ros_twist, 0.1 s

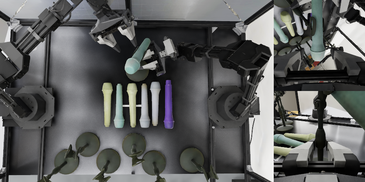R 185 -27 121, -34 94 -1, 94 34 -1, 24. L 210 15 305, -55 -54 -64, 10 -80 58, 65. Camera 4 -14 927, 8 -1 -100, 0 -100 1

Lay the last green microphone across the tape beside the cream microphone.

right_twist: {linear: {x: 0.005, y: 0.001, z: -0.010}, angular: {x: 0.00, y: 0.00, z: 0.00}}
right_gripper: {position: 0.000}
left_twist: {linear: {x: -0.003, y: -0.004, z: 0.001}, angular: {x: 0.00, y: 0.00, z: 0.00}}
left_gripper: {position: 0.065}
